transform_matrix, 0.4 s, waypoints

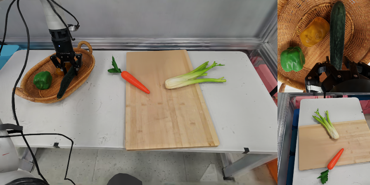R 404 373 67, -26 -17 -95, 54 -84 0, 49. Camera 98 -204 619, 52 33 -78, 51 -86 -2
matrix: 0.803 0.535 -0.261 0.404 0.508 -0.845 -0.169 0.373 -0.311 0.003 -0.950 0.067; gripper: 0.049

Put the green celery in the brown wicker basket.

matrix: 0.821 0.510 -0.257 0.409 0.484 -0.860 -0.162 0.362 -0.304 0.008 -0.953 0.125; gripper: 0.088
